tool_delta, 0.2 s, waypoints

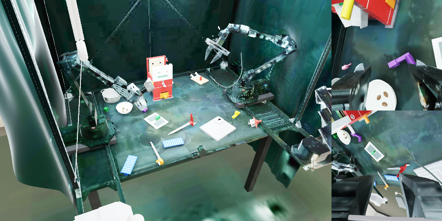R 254 644 1292, -53 80 -28, 85 50 -18, 33. L -139 818 1147, 22 62 75, 53 57 -63, 54. Camera 936, 0 62 78, 100 0 0

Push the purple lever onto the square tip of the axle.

R500500500500500500499 L487512500493500479501
